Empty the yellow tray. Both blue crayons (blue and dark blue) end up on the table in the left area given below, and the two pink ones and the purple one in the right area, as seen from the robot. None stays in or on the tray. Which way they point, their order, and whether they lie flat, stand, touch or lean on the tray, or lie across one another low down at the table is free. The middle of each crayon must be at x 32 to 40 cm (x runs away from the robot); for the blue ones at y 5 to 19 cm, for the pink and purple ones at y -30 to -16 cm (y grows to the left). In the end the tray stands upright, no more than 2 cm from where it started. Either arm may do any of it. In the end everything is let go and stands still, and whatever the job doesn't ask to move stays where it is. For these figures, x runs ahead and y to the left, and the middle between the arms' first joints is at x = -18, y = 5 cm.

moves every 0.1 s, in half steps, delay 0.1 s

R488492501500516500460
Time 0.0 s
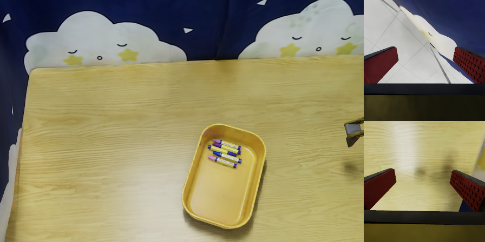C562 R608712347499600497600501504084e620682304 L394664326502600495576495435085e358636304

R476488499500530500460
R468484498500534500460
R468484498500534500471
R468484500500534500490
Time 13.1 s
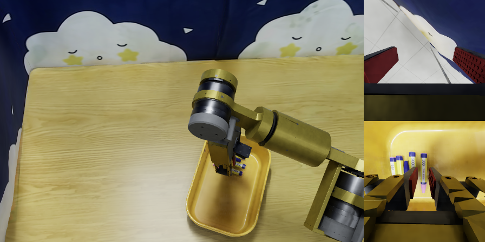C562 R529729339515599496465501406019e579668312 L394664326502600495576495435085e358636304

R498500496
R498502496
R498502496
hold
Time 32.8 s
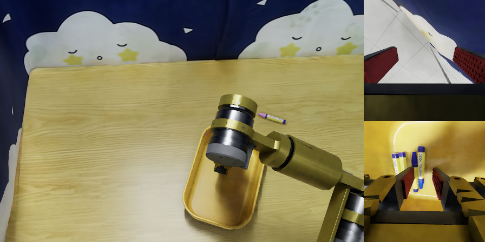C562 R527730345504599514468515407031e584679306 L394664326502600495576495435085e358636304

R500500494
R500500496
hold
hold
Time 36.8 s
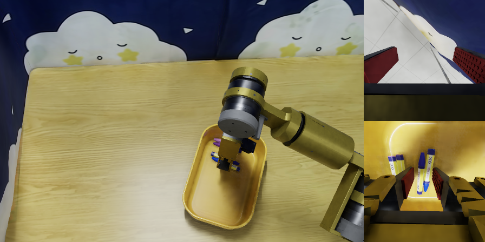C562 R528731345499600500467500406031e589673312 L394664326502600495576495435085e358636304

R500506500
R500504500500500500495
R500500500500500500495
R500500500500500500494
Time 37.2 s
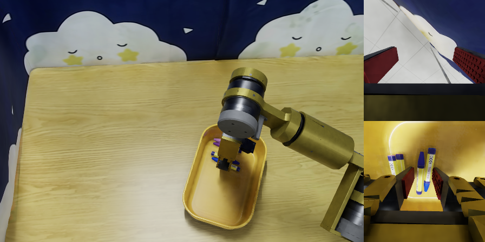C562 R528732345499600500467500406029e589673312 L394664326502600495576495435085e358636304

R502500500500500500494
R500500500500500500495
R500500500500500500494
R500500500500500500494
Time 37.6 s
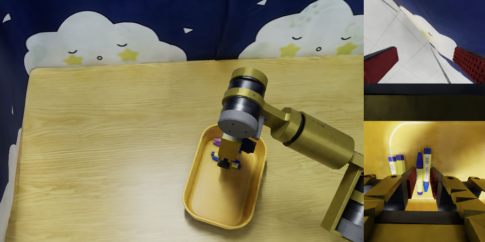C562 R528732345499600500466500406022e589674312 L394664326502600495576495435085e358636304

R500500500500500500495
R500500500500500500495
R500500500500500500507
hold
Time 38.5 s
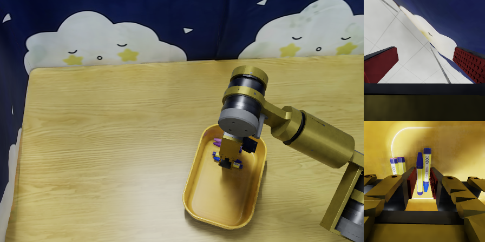C562 R529729345500600500466500406021e588672313 L394664326502600495576495435085e358636304

R483400513506490506500
R460408532506488506500
R442422547506488506500e472414539
R433432553506490506500e472404539
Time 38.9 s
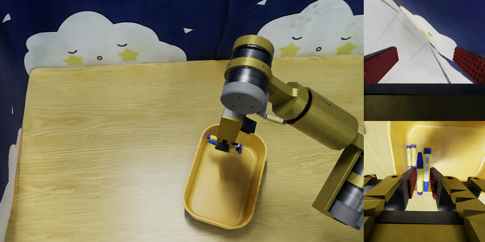C562 R520708351494600503474502404021e583659318 L394664326502600495576495435085e358636304

R433438559508490504500
R458462534504494502500
R488488507
hold
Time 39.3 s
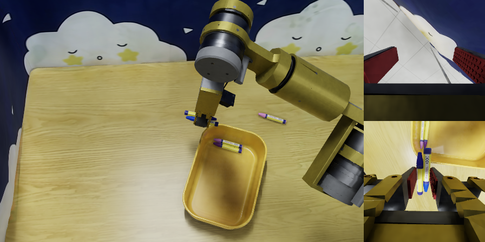C562 R511700358492599506478505402021e578647322 L394664326502600495576495435085e358636304

hold
hold
R494506502e500500500
R476526509502494502500e498500500
R455548516502488506500e496498500
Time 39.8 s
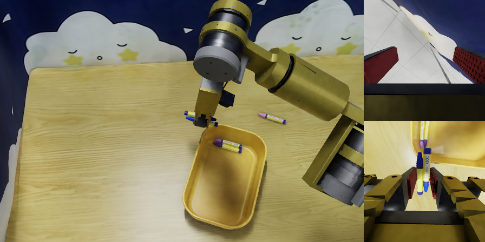C562 R510701359492599506479505402021e577647322 L394664326502600495576495435085e358636304

R445568523504484508500e494498500
R444580531506482508500e492496500
R450584540508484508500e490494497
R458578546510486506500e488494497
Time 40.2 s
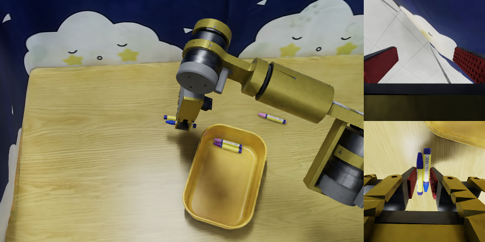C562 R496718366483598509493508401021e576646322 L394664326502600495576495435085e358636304

R470568547510488504500e488494497
R480552539508492504500e492496498
R493530524506496502500e498500500
R498510508e502500500
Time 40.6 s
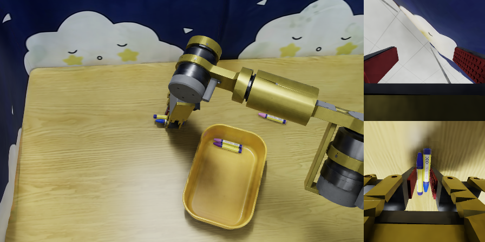C562 R492729373480597513499513401021e574645322 L394664326502600495576495435085e358636304

hold
hold
hold
hold
R500500500500500500514
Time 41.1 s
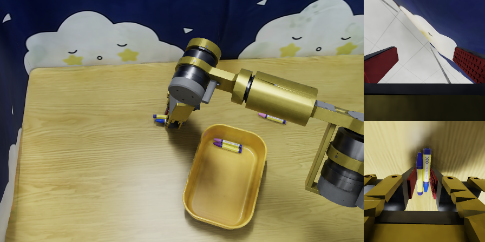C562 R492730374479597514499514401021e574645322 L394664326502600495576495435085e358636304

R500502500500500500512
R502500500500500500509
R500500500
hold
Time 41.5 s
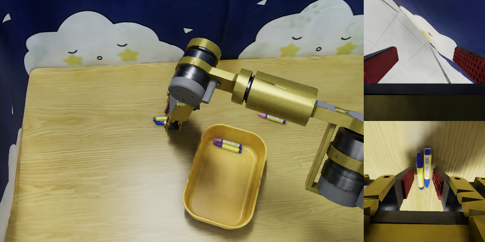C562 R492730374479597514499514401032e574645322 L394664326502600495576495435085e358636304

hold
R506472496
R510446493
R531436480500506498500
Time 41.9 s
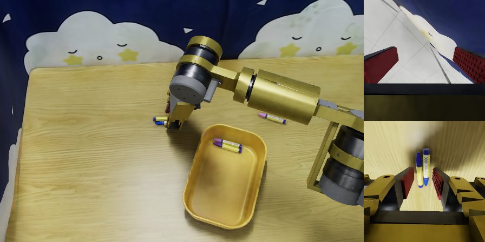C562 R493725373480597514500514401032e577646323 L394664326502600495576495435085e358636304

R552436463500512494500e532532502
R562444457500512492500e528542495
R557450447498514494500
R565450451498514492500
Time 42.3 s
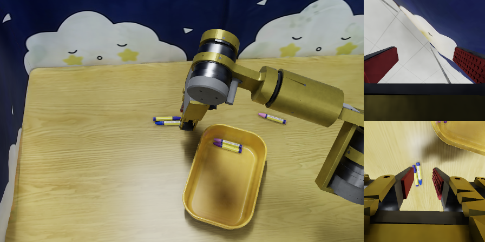C562 R505711363486598515490514401032e583649324 L394664326502600495576495435085e358636304

R565448451498514492500
R565448451498514492500e510516497
R563448451498514492500e504518494
R559450449498514494500
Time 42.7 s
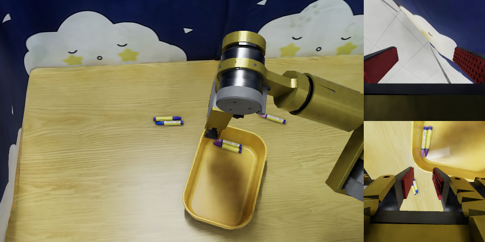C562 R520701353495599515479513403032e587651324 L394664326502600495576495435085e358636304

R561448451500512492500
R535470472500506496500
R506492494
hold
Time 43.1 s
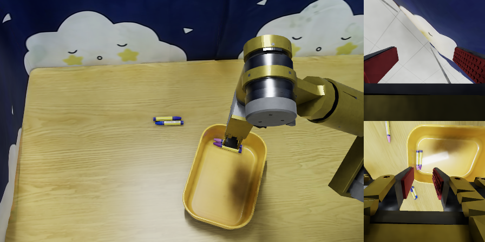C562 R528694346498599515474514404032e588652324 L394664326502600495576495435085e358636304

hold
hold
R496510502e496506496
R492532510500504500500e493526488
R489562517498506500500e487550473
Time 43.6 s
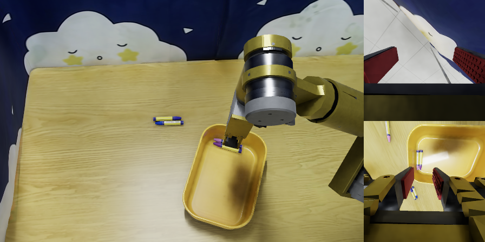C562 R527697347498599515473514405032e587655322 L394664326502600495576495435085e358636304

R489586519498506500500e484570461
R495602518498506500500e484578451
R503606510498506496500e485576447
R510600503498504494500e483566447
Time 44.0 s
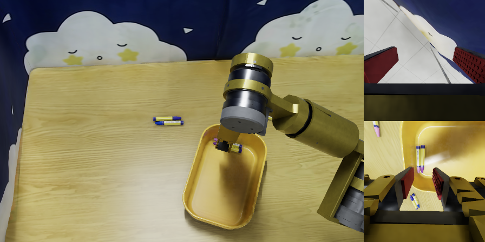C562 R526714352500599515470514406032e585666316 L394664326502600495576495435085e358636304

R510582497498502494500e486550455
R508552494e491530472
R504520496e497510490
hold
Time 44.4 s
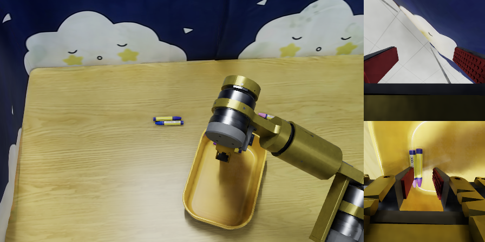C562 R528728352503599514469514406032e583676308 L394664326502600495576495435085e358636304

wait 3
R500500502
R500502504
R500504504
R502504502
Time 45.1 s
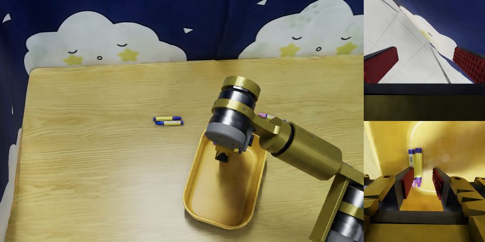C562 R527728352503599514468514406032e583676308 L394664326502600495576495435085e358636304

R502504502e511490513
R502504504e511488515
R504502506
R502502502
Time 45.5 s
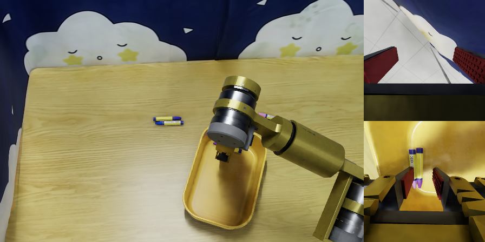C562 R528729353503599514469514406032e585675309 L394664326502600495576495435085e358636304

R500504500
R500504500
R500504500
R500504502
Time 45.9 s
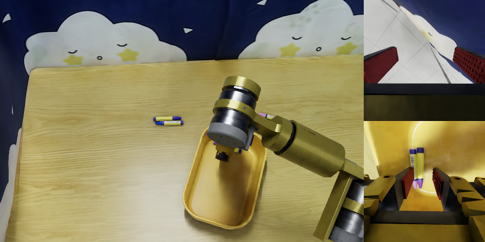C562 R528729353503599514469514406032e585675309 L394664326502600495576495435085e358636304

R500504502
R500504500
R500504500e506494506
R500504500e506494508
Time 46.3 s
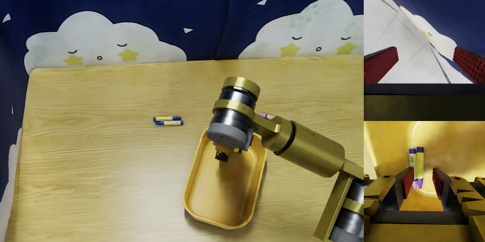C562 R528730353503599514469514406032e585675309 L394664326502600495576495435085e358636304

R500500500
R500500500
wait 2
R504500498
R506500494
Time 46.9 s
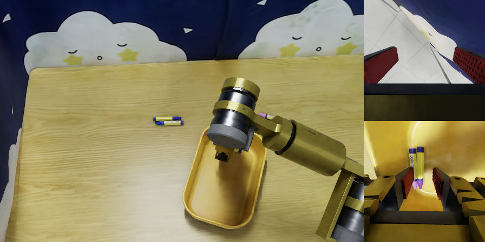C562 R528730353503599515469515406032e586675310 L394664326502600495576495435085e358636304

R504502492
R504502490
R504500490
R502500492
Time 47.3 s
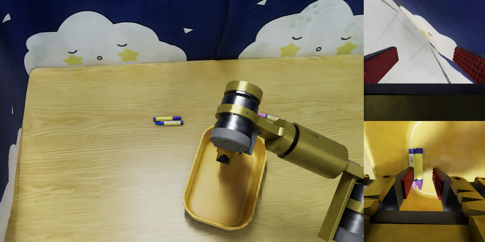C562 R528730351502599515469515406032e587676309 L394664326502600495576495435085e358636304

R502500496
R502500496
R502502494
R502502494
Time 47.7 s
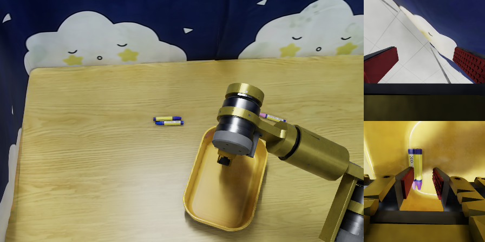C562 R529730351502599515469515406032e587677309 L394664326502600495576495435085e358636304

R502500494
R502500494
R502502494
R502500496
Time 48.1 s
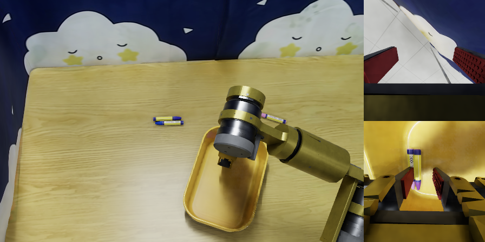C562 R529730349502599515469515406032e587677308 L394664326502600495576495435085e358636304

R502500496
R502500496
R502500496
R502502496
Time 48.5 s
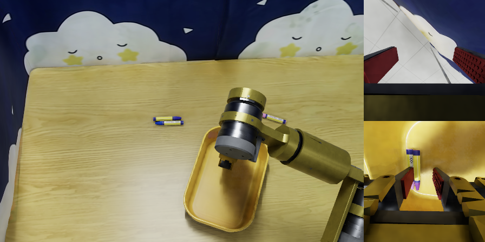C562 R529730348502599515469515406032e588678308 L394664326502600495576495435085e358636304

R500502494
R500500494
R502500496
hold
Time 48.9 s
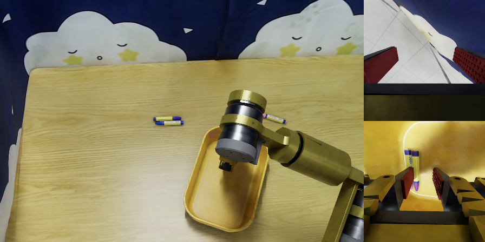C562 R530730347502599514469514406032e588678308 L394664326502600495576495435085e358636304

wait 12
R500496502
R500492502498500500500
R502492504496500502500
R502494508
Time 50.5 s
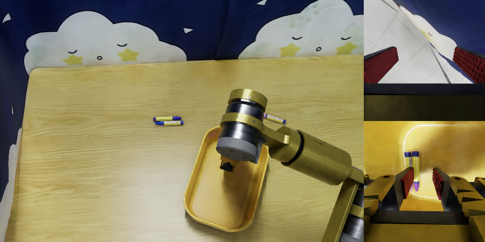C562 R530730347503599513468513406032e588678308 L394664326502600495576495435085e358636304

R502496508498500500500
R502496506496500500500
R502496506
R502496506
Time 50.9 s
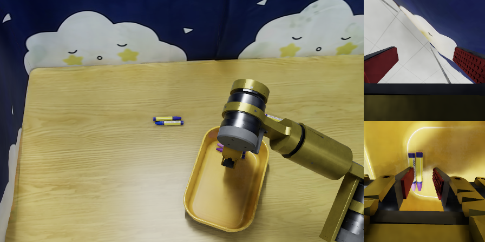C562 R531729348503599511468511406032e588677309 L394664326502600495576495435085e358636304

R502498504
R502498504498500502500
R500498504
R500500506
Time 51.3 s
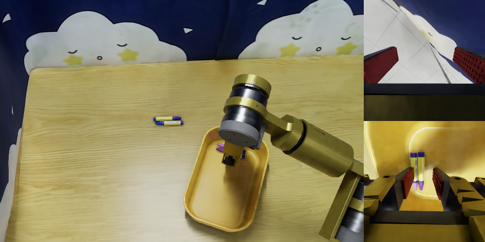C562 R531729349502600510468510406032e588676310 L394664326502600495576495435085e358636304

R502500506498500500500e507490510
R502498504e507488512
R504498506
R502500506498500500500
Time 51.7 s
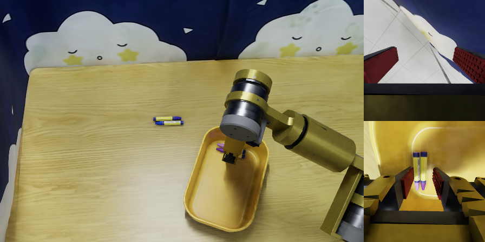C562 R531729350502600509468509406032e589674311 L394664326502600495576495435085e358636304

R500500504
R500498504
R500498504498500502500
R502498504
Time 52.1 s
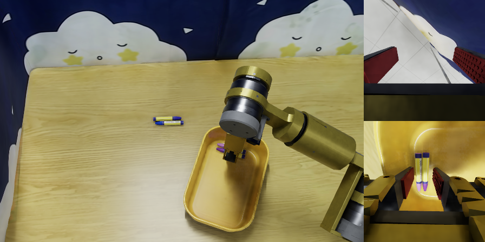C562 R532729351502600507468508406032e589674312 L394664326502600495576495435085e358636304

hold
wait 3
R500502500
R500504500
R500506500
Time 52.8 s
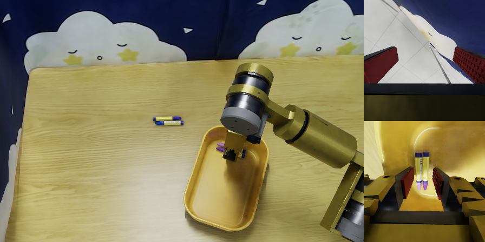C562 R532728351501600507468507406032e589673312 L394664326502600495576495435085e358636304

R500506500
R500506500
R500504500
R500504500
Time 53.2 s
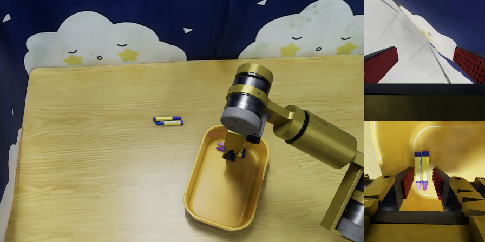C562 R532729352501600507468507406032e589674312 L394664326502600495576495435085e358636304

R500506500
R500506500
R500504500e506496504
R500504500e508496504
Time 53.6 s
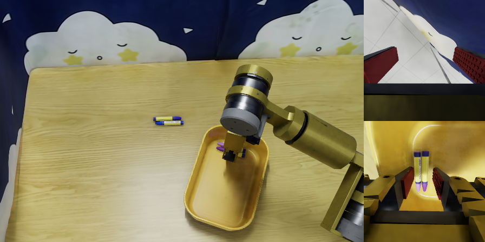C562 R531731351501600507468507405032e590674312 L394664326502600495576495435085e358636304

R502504500
R500504498
R498502496
R498502496
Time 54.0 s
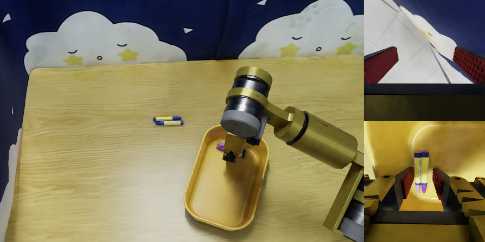C562 R532731352501600507468507405032e590674312 L394664326502600495576495435085e358636304

hold
R500502496
R498500494
R498500494
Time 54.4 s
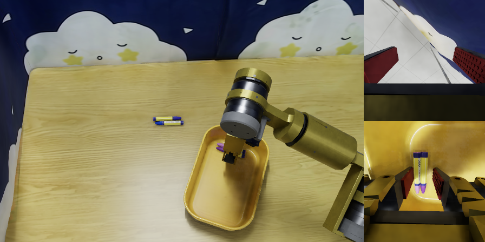C562 R531731351501600507468507405032e590674312 L394664326502600495576495435085e358636304

R498500496
R498502496498500500500
R498502496
R500500496
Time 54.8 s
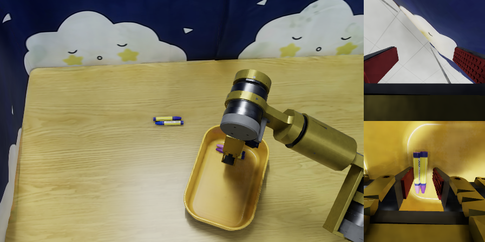C562 R531731350501600507468507405032e590674312 L394664326502600495576495435085e358636304

R498500496
R498500496
R498500496498500502500
R498500494
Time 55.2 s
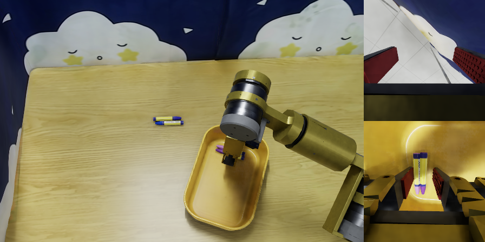C562 R531732349501600506468506405032e590675311 L394664326502600495576495435085e358636304

R498500494
R498500496
R500500496498500500500
hold
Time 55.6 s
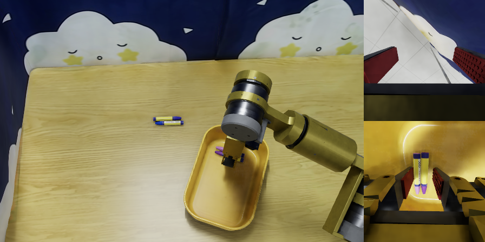C562 R531732348500600505468505405032e590675311 L394664326502600495576495435085e358636304

R498500496
R498500496
R498500496498500500500
R498500494
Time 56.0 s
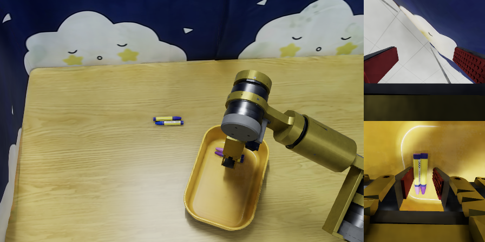C562 R531731347500600504468504405032e590675311 L394664326502600495576495435085e358636304

R498500494498500502500
R498502496
R498500496
hold
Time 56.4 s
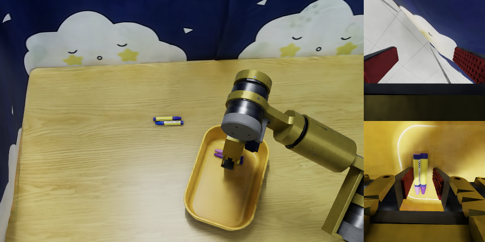C562 R530731346500600503468503405032e590675311 L394664326502600495576495435085e358636304

R500502498498500500500
R500506498
hold
R500502500498500500495e506494506
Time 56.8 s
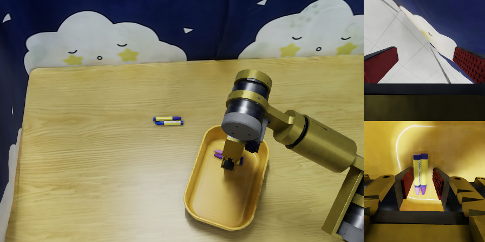C562 R530732346500600502468502405032e590675311 L394664326502600495576495435085e358636304

R500500500498500500495e506494506
R502500500500500500494
R500500500500500500494
R500500500500500500495
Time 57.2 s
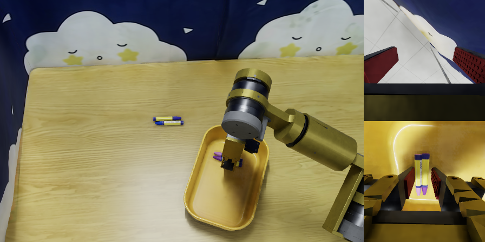C562 R530732345499600501469501405026e590675311 L394664326502600495576495435085e358636304

R500500500500500500494
R500500500500500500494
R500500500500500500495
R500500500500500500494
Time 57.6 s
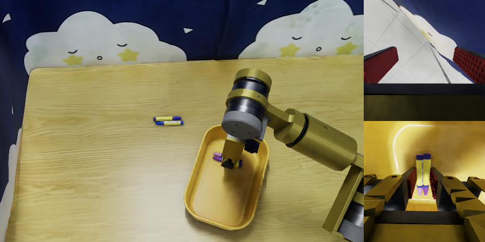C562 R530732345499600501469501405021e590675311 L394664326502600495576495435085e358636304

R500500500500500500507
hold
hold
hold
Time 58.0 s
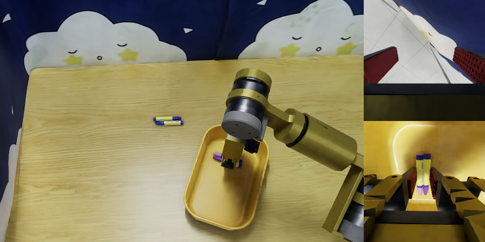C562 R530732345499600501469501405021e590674312 L394664326502600495576495435085e358636304

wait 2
R500472500
R500444500
R506428508
R515420515
R533430528
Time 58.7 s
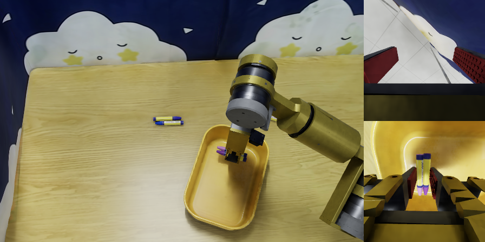C562 R533719347500600501468501405021e590669315 L394664326502600495576495435085e358636304

R546442536e538458536
R556450543e550456537
R560452547
R535472526
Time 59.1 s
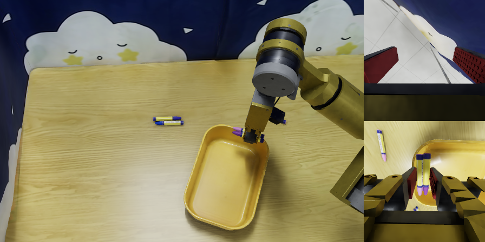C562 R543707355500600501469501405021e595662321 L394664326502600495576495435085e358636304

R510492506
hold
hold
R504504508e502502498
R515516529500502504500e508510496
